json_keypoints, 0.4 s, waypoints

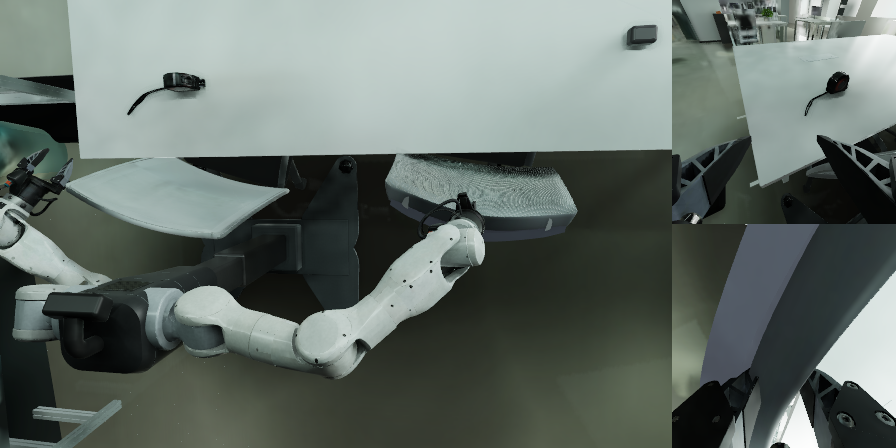R 209 -781 163, 18 -25 -95, 98 18 14, 28. L 360 397 148, 76 -33 -56, -39 -92 2, 80. Camera 322 -642 1306, -12 18 -98, -1 -98 -18
{"right": {"points": [187.7, -750.9, 277.5, 185.8, -784.9, 160.0, 232.2, -776.6, 166.4]}, "left": {"points": [268.8, 436.7, 215.5, 340.5, 351.2, 149.0, 379.3, 442.9, 147.4]}}

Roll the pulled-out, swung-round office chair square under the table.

{"right": {"points": [199.7, -750.6, 277.9, 209.7, -783.3, 162.4, 229.3, -780.7, 165.1]}}
